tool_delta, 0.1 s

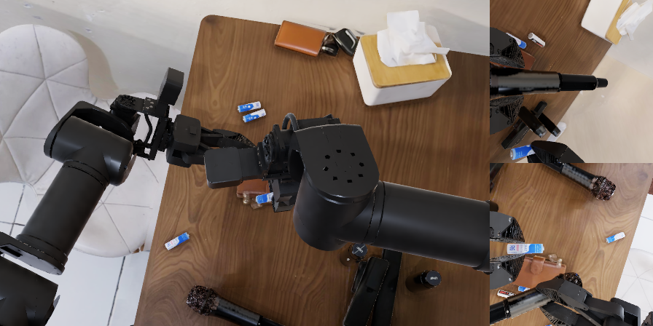R 52 865 223, -11 99 0, -15 -2 99, 14. L 20 928 309, 94 31 -15, 3 -51 -86, 38. Camera 1041, 0 95 31, 100 0 0

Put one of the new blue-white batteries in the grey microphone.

R475555468499481489486 L500500500500500500462
